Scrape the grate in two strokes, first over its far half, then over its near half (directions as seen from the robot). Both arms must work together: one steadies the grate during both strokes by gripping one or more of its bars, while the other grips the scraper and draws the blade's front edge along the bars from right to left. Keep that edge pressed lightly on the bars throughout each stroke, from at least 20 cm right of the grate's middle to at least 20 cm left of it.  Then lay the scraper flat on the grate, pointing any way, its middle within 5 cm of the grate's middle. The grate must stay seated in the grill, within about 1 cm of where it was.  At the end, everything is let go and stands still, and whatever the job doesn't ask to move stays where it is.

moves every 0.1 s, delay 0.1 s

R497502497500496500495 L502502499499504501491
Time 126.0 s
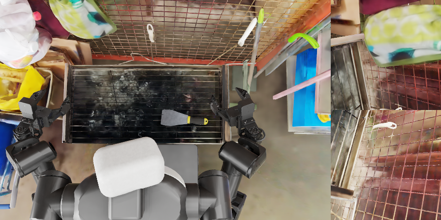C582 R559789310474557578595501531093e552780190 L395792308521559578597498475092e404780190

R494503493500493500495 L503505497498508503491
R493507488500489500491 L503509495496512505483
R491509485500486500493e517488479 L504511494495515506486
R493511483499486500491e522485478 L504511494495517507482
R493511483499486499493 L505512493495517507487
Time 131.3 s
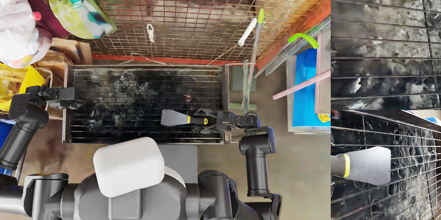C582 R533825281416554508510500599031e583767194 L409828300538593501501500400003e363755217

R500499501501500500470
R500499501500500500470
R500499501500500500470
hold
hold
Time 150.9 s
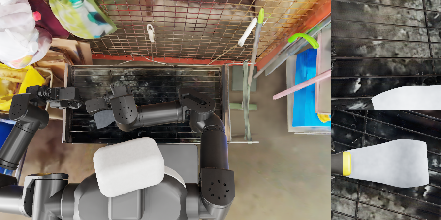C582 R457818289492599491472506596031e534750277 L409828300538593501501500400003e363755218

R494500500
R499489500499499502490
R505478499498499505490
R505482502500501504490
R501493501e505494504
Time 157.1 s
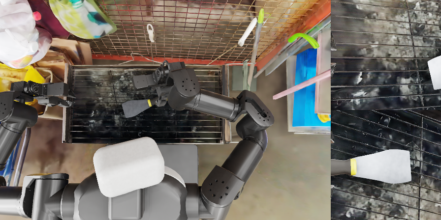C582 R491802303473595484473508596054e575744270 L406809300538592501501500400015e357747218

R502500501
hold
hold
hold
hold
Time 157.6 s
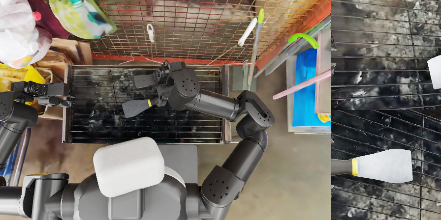C582 R492802303474595484473508596054e575744269 L406809300538592501501500400015e357747218

hold
hold
hold
hold
hold
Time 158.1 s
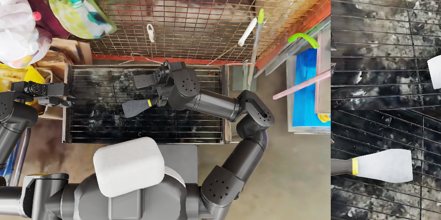C582 R492802303474595484473508596054e575744269 L406809300538592501501500400015e357747218

hold
hold
hold
hold
hold
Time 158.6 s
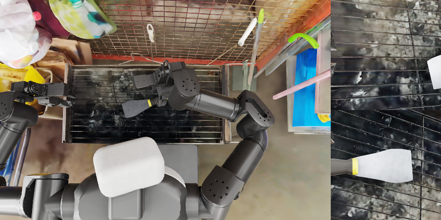C582 R492802303474595484473508596054e575744269 L406809300539592501501500400015e357747218

done
